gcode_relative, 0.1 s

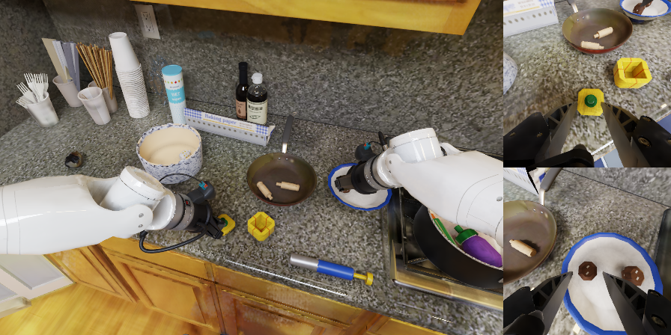R 658 -168 54, 49 21 -85, 40 -92 0, 47. L 470 160 44, 48 -30 -82, -54 -84 -1, 39. Camera 87 -15 668, 68 15 -72, 21 -98 0

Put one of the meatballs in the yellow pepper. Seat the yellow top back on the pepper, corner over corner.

T1 G91 G1 X1.7 Y1.0 Z-4.4 A0.0 B0.0 C0.0 S48.0
T2 G91 G1 X1.9 Y-1.1 Z-4.1 A0.0 B0.0 C0.0 S40.2
